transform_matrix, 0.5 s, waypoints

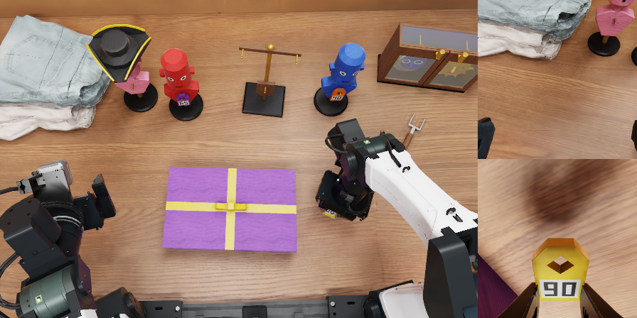R 207 -168 58, -16 12 -98, -43 -90 -4, 27. L 233 321 201, 80 16 -58, 20 -98 1, 91. Camera 34 33 899, 33 -1 -94, -2 -100 0
right matrix: 0.888 -0.430 -0.164 0.207 -0.414 -0.902 0.123 -0.168 -0.201 -0.042 -0.979 0.058; gripper: 0.027
left matrix: 0.563 0.199 0.802 0.233 0.123 -0.980 0.156 0.321 0.817 0.011 -0.577 0.201; gripper: 0.091

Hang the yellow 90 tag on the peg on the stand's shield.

right matrix: 0.915 -0.221 0.339 0.291 -0.203 -0.975 -0.088 -0.121 0.350 0.012 -0.937 0.153; gripper: 0.022
left matrix: 0.562 0.197 0.803 0.233 0.122 -0.980 0.156 0.321 0.818 0.010 -0.575 0.201
